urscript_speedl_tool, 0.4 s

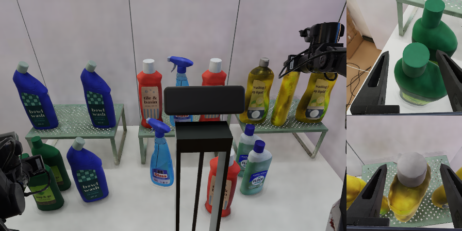R 418 307 766, 9 40 91, 100 0 -10, 65. L -423 486 490, -39 38 84, 91 0 42, 59. Camera 692, 0 56 83, 100 0 0

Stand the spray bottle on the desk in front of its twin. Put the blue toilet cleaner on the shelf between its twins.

speedl(in_tool([0.044, 0.001, -0.103, 0.00, -0.01, 0.00]), a=5) # right
rq_move(83) # right
speedl(in_tool([0.050, 0.000, -0.108, 0.00, -0.02, 0.00]), a=5) # left
rq_move(99) # left
